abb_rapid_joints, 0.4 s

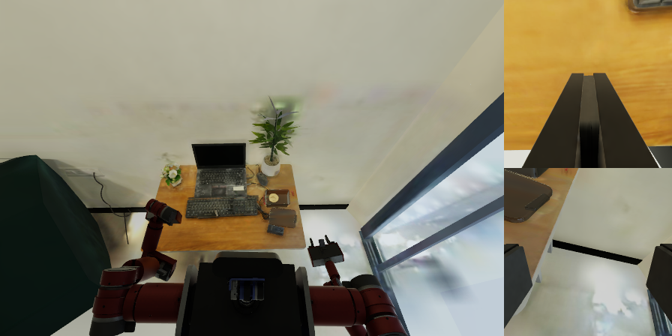R joints 69 -82 58 118 -44 -47 -150, 333 -382 85, 87 0 -50, 14 -96 24, 70. L joints -110 -90 112 -120 -5 130 -25, 403 414 101, 16 1 -99, 1 -100 0, 0. Camera -88 3 1211, 62 -2 -78, 1 -100 3
T_ROB_R: MoveAbsJ [68.7,-82.5,58.3,117.8,-43.5,-46.7,-150.2], vmax, fine, tool0;
T_ROB_R: g_MoveTo 70.5;
T_ROB_L: MoveAbsJ [-110.1,-89.7,111.6,-120.0,-5.4,130.3,-24.9], vmax, fine, tool0;
T_ROB_L: g_MoveTo 0.0;

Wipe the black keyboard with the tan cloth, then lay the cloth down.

T_ROB_R: MoveAbsJ [104.8,-94.4,48.8,104.6,-26.2,-79.2,-151.9], vmax, fine, tool0;
T_ROB_R: g_MoveTo 69.8;
T_ROB_L: MoveAbsJ [-100.2,-92.2,121.8,-123.3,12.2,110.2,-27.3], vmax, fine, tool0;
